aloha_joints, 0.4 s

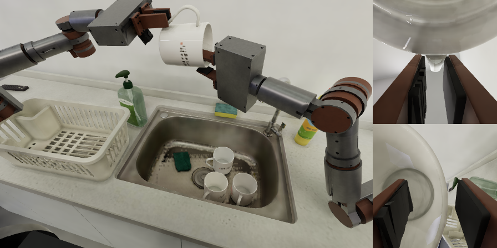R joints -40 93 65 -114 27 63 83, 569 90 353, 54 84 1, 23 -14 -96, 35. L joints -4 35 -10 -92 0 -45 93, 557 179 446, -9 -99 10, 97 -6 24, 12. Torso joints 436. Base. Head 15 42. Camera 148 22 536, 71 19 -68, 25 -97 0
[-0.062, 0.612, -0.179, -1.598, -0.004, -0.791, 1.628, 0.17, -0.705, 1.620, 1.126, -1.984, 0.479, 1.107, 1.443, 0.49, 0.436, 0.000, 0.000, 0.000, 0.261, 0.734]

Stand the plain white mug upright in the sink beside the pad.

[-0.064, 0.611, -0.175, -1.598, -0.008, -0.791, 1.637, 0.00, -0.704, 1.617, 1.125, -1.981, 0.478, 1.106, 1.454, 0.00, 0.436, 0.000, 0.000, 0.000, 0.260, 0.732]
